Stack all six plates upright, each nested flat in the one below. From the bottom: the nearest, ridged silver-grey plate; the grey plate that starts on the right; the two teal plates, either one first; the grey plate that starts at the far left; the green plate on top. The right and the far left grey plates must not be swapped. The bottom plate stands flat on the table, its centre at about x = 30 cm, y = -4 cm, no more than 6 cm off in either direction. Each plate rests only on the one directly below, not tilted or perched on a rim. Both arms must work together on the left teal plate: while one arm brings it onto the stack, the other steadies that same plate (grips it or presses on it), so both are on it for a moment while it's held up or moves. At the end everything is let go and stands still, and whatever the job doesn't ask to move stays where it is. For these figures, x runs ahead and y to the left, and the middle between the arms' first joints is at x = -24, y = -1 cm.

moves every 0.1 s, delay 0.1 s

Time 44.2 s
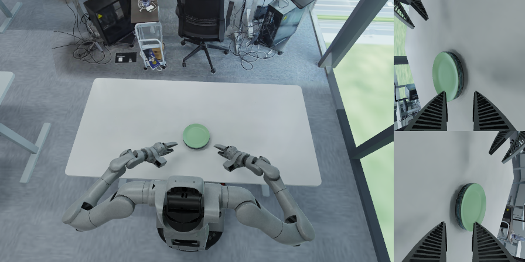C563 R533825388445563554455423545049e602765263 L466827393558565550450576459049e367753282

done
